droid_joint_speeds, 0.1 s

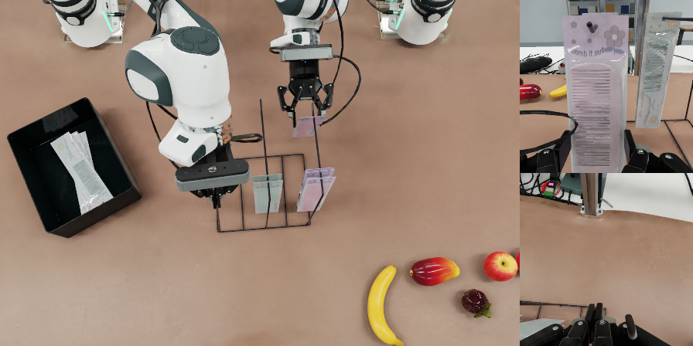R joints 29 31 13 -82 -31 130 45, 648 -69 282, 44 0 -90, 17 -98 9, 6. L joints -6 27 -59 -140 112 98 -147, 417 139 176, 94 5 -33, 5 -100 -2, 60. Camera 864 28 1052, -34 -1 -94, 0 100 -1

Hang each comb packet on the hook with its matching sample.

[0.01, 0.01, 0.00, 0.02, 0.00, -0.01, 0.00, 1.00, -0.12, 0.17, 0.22, 0.08, 0.27, -0.21, -0.05, 0.43]
